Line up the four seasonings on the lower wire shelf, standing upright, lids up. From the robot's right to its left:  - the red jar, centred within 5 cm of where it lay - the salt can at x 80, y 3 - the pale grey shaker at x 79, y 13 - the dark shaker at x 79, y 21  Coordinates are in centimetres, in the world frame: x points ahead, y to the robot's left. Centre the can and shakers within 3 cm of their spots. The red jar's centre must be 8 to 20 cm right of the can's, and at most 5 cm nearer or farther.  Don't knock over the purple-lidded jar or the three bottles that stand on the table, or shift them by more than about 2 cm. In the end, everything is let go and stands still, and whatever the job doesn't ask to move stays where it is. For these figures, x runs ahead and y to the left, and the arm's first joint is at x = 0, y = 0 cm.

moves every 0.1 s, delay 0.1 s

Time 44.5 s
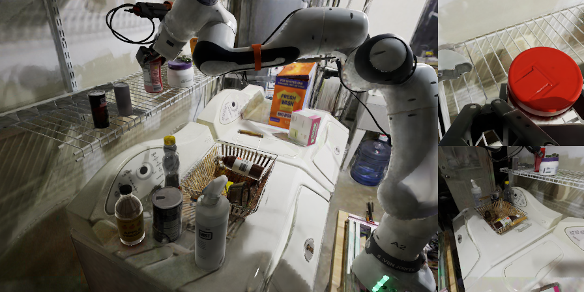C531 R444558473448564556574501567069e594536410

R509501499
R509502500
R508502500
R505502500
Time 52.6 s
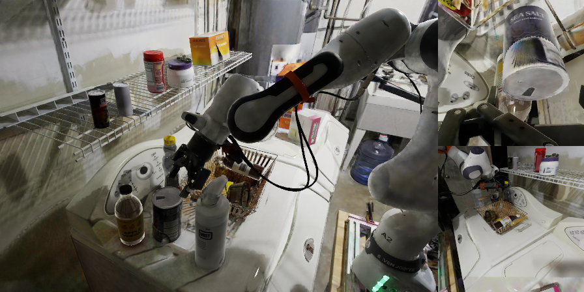C531 R475620386449581472548500412088e613521394

hold
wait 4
R502506499
R503513500498499500500
R500519498
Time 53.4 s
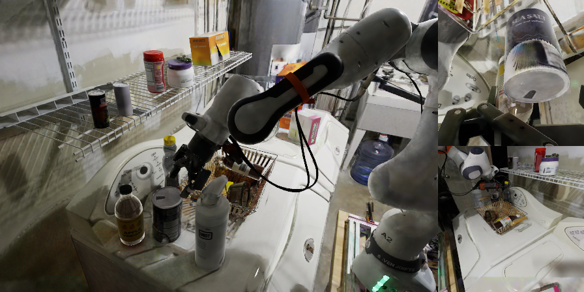C531 R476622387449581473547500412088e612521394

R495522494
R489520489499497502500
R486516487499497502500
R486513488500497501500
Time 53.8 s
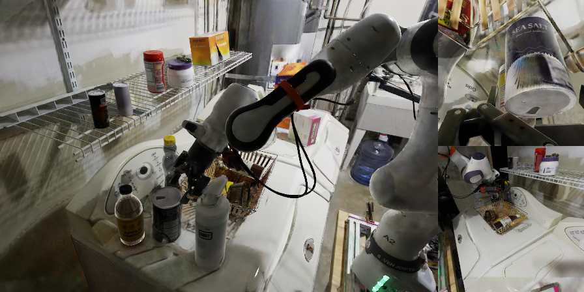C531 R474628386449581472547499412088e609522396

R488507492500497501500
R488503494
R488501495
R487502494
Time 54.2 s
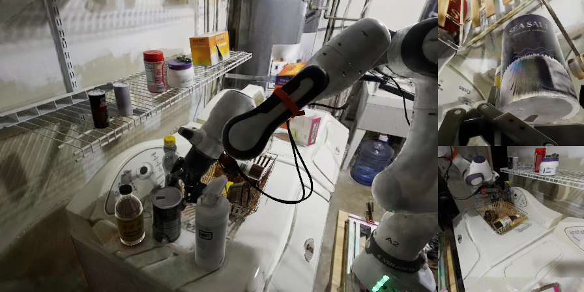C531 R472631384449581472548500412088e606524397

R487502493
R489502493
R489501494
R489501495
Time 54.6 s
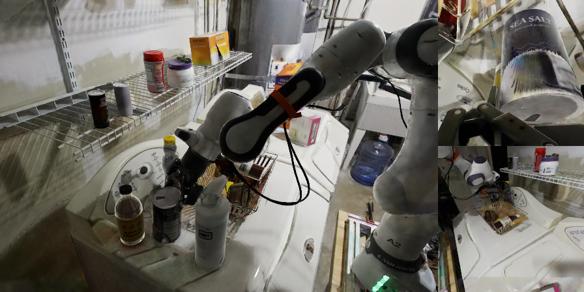C531 R470631383449581472548500412088e604525397

R491501496
R493501496
R494500497
R495500497
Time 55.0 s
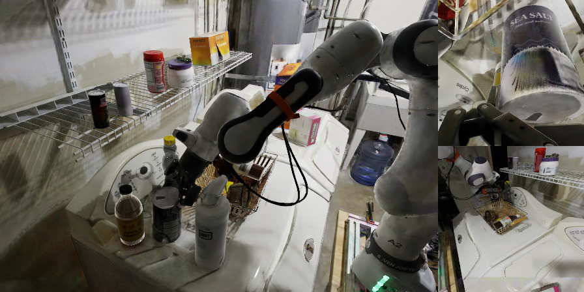C531 R469631382449581471548500412088e603525398

R495500497
R496500497
R497500498
hold
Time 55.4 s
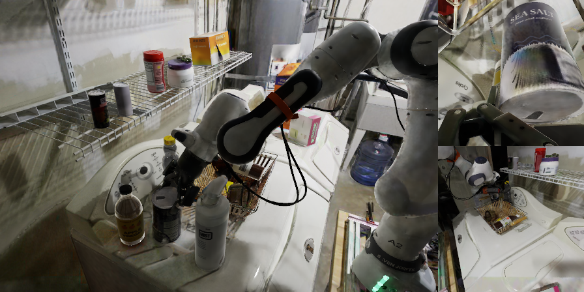C531 R468631382449581471549500413088e602526399

hold
hold
hold
hold
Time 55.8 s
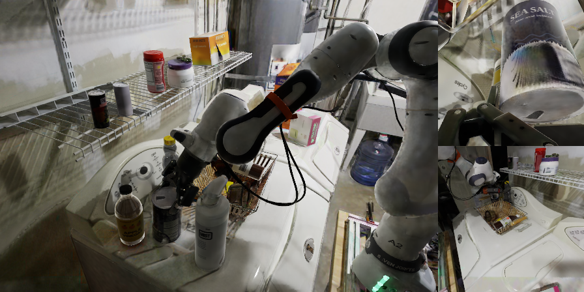C531 R468631382448580470549499413088e602526399

R501500500500500500460
R501500500500500500460
R501500501500500500460
R501500501500500500460
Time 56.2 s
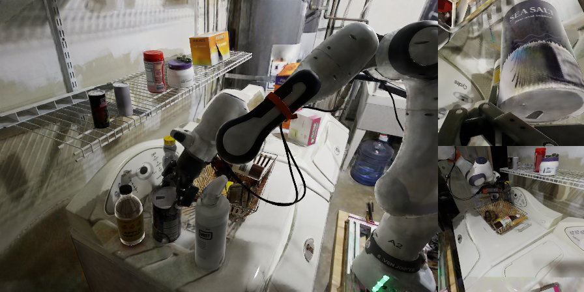C531 R468631382448580470549499413086e602526399

R501500501500500500460
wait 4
R500486501
R499472502
R497449505
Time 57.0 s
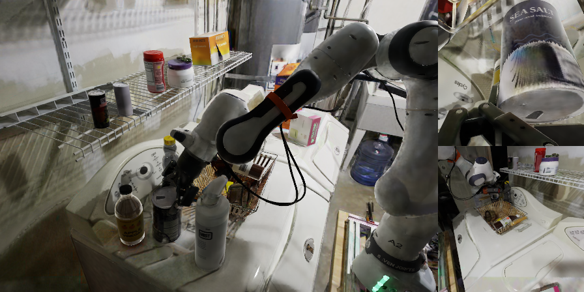C531 R468631382449580470549498413086e604525399

R494428507501501500490
R492414510502503501490
R493410512503504501490
R495413513503506500490
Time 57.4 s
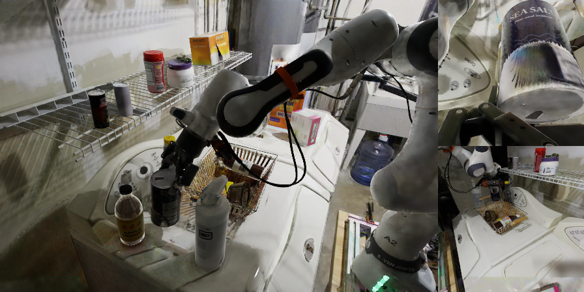C531 R467610385447579469548497412086e610522394

R496418515503507499490e519487467
R496420518502508499490
R496419521501508500490
R496416524500509501490
